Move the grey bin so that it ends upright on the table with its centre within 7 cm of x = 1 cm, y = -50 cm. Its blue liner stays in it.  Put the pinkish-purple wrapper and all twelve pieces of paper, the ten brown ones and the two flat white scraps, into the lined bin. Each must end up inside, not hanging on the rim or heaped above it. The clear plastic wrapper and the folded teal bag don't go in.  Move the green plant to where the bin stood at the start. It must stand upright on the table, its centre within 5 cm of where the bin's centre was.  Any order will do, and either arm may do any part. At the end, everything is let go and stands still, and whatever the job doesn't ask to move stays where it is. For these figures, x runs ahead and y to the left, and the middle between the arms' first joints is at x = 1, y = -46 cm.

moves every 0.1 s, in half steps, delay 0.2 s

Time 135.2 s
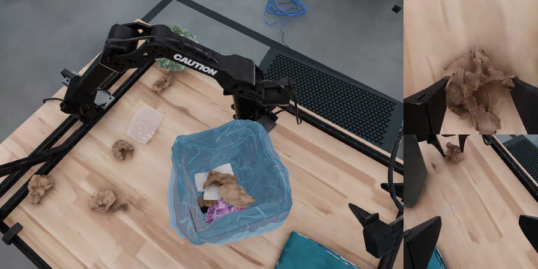C566 R579632278468573560588500547079 L531677328519596481428501431055

L488392514493498501500
L485384512494498499500
L484384510493498496500
L485384503492496489500
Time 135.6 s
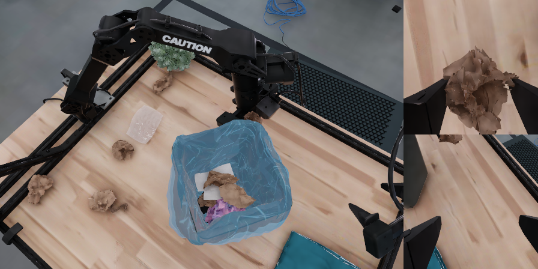C566 R579632278468573560588500547079 L529660331519595477429497429056

L485384499492494485500
L485384490492490480500
L482386482492488480500
L477392466492488480500
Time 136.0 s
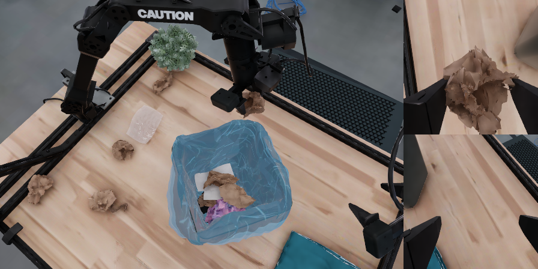C566 R579632278468573560588500547079 L526634331529592472432499426056

L474398453494488481500
L470416431495488484500
L468430417494490486500
L474464415496494491500
